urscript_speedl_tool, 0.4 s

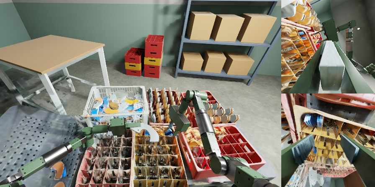R 199 716 525, -18 98 -7, 27 -2 -96, 57. L -17 617 490, 99 3 15, 8 -95 -29, 12. Base. Camera 908, 0 62 79, 100 1 0

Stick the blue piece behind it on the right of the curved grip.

speedl(in_tool([0.050, -0.033, 0.102, -0.06, -0.16, 0.53]), a=5) # right
rq_move(85) # right
speedl(in_tool([0.037, -0.012, 0.019, -0.02, 0.08, -0.77]), a=5) # left
rq_move(255) # left
set_base([0.000, 0.000, 0.000])
